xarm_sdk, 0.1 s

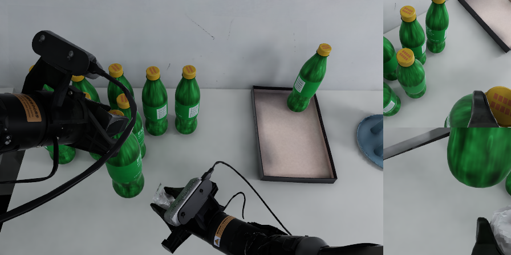R 232 8 133, 55 72 -42, 79 -61 0, 33. L 265 76 355, 52 -49 -70, -63 -77 7, 28. Camera 2 -8 721, 56 -6 -83, -4 -100 5
right.set_servo_cartesian([231.9, 8.2, 133.5, -179.9, -65.2, 52.5])
right.set_gripper_position(273)
left.set_servo_cartesian([265.4, 75.6, 354.7, 174.5, -45.3, -35.3])
left.set_gripper_position(229)

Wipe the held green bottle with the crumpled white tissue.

right.set_servo_cartesian([243.5, -45.2, 84.7, -179.5, -43.8, 45.2])
right.set_gripper_position(221)
left.set_servo_cartesian([306.0, 45.3, 329.0, 175.4, -45.6, -35.8])
left.set_gripper_position(0)
